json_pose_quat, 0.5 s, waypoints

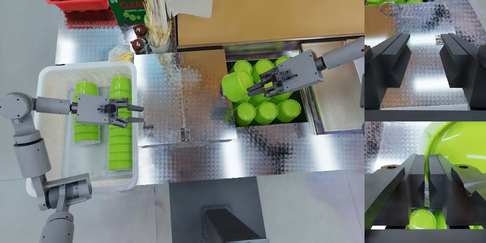R 507 -74 295, 0 62 -78, 99 9 7, 3. L 467 334 245, -2 -87 -49, -100 4 -4, 29. Camera 245 192 950, 25 -2 -97, -7 -100 0
{"right": {"position": [0.507, -0.074, 0.295], "rotation": [0.222, -0.629, -0.704, -0.246], "gripper": 0.003}, "left": {"position": [0.467, 0.334, 0.245], "rotation": [0.352, 0.591, -0.630, 0.360], "gripper": 0.029}}

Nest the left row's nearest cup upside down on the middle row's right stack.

{"right": {"position": [0.556, -0.270, 0.276], "rotation": [0.113, -0.618, -0.767, -0.130], "gripper": 0.000}}
